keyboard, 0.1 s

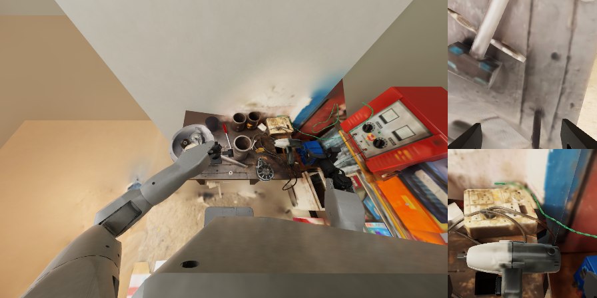R 525 643 301, 3 35 94, 100 -3 -2, 89. L -45 731 290, 3 99 16, 10 15 -98, 51. Base. Camera 924, 0 90 44, 100 0 0

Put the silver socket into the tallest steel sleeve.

R> x1 L> d13 f11 s7 q2 l1 x1
